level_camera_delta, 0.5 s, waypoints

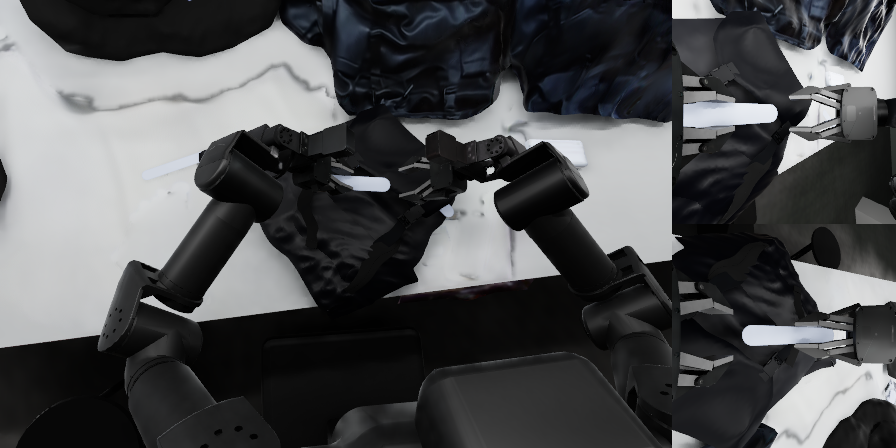R 224 783 283, -62 79 1, 2 0 100, 50. L 95 781 285, 71 71 -2, -3 0 -100, 29. Camera 955, 10 97 24, 100 -10 0

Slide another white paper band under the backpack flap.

R454510502500500500494 L500500500500500500496
